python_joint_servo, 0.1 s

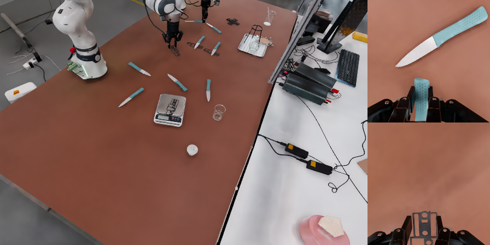R joints 21 20 33 -133 -20 148 -72, 296 -104 71, 0 -1 -100, 63 77 -1, 41. L joints -19 -1 -7 -164 12 162 -70, 318 377 52, 2 5 -100, 56 -83 -3, 23. Camera 866 -1163 848, -21 55 -81, 88 46 8
right.servo_j([0.362, 0.344, 0.576, -2.319, -0.346, 2.581, -1.249])
right.gripper.move(0.041)
left.servo_j([-0.324, -0.021, -0.129, -2.868, 0.202, 2.836, -1.226])
left.gripper.move(0.023)

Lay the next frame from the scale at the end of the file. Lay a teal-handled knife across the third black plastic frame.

right.servo_j([0.414, 0.464, 0.612, -2.176, -0.395, 2.517, -1.381])
right.gripper.move(0.001)
left.servo_j([-0.366, 0.005, -0.176, -2.849, 0.156, 2.821, -1.532])
left.gripper.move(0.000)
